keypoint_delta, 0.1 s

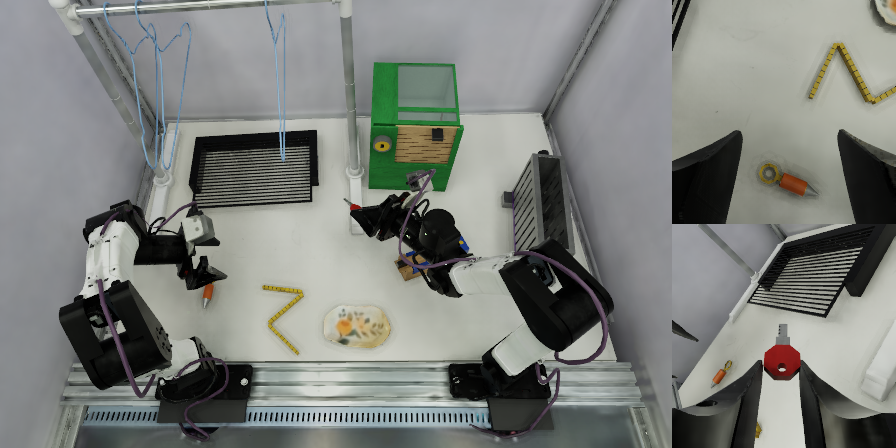R 21 808 498, -70 2 71, 57 62 54, 27. L -285 833 404, 80 54 27, 31 1 -95, 79. Camera 980, -4 87 50, 100 4 0

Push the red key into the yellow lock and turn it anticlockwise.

R489498501550511545518482509 L503505503507487492507493501
